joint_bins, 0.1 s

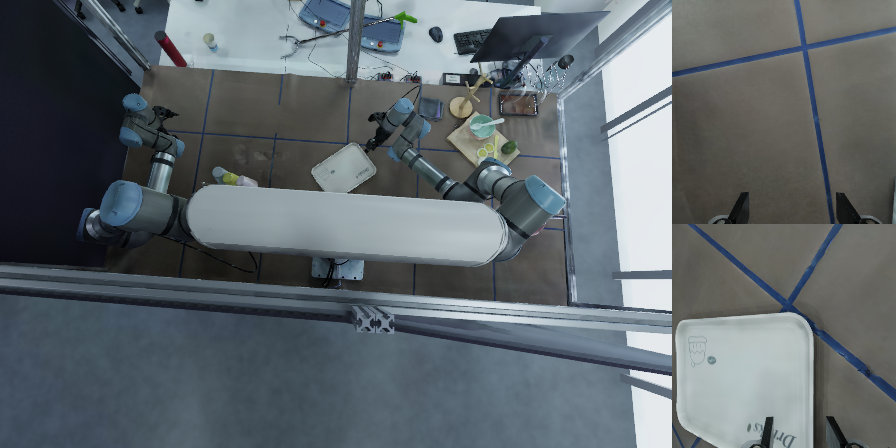R joints 47 -46 61 -57 149 24, 540 -127 76, -32 40 -86, 54 -67 -51, 49. L joints -87 -87 -92 -86 -134 12, 442 849 193, -13 6 -99, -18 -98 -3, 77. Camera -145 16 1581, 18 1 -98, 6 -100 1

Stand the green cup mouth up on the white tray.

127 125 141 113 114 123 255 128 128 128 128 128 128 223
